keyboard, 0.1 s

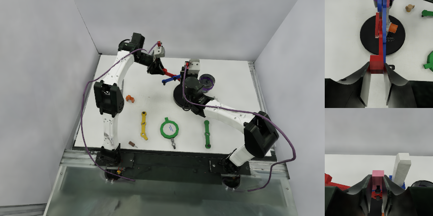R 128 653 565, 5 1 100, 100 -1 -5, 17. L 4 697 599, 90 43 -3, -3 1 -100, 20. Camera 930, 0 88 47, 100 0 0

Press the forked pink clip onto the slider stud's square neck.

R> d1 f2 x17 L> x20
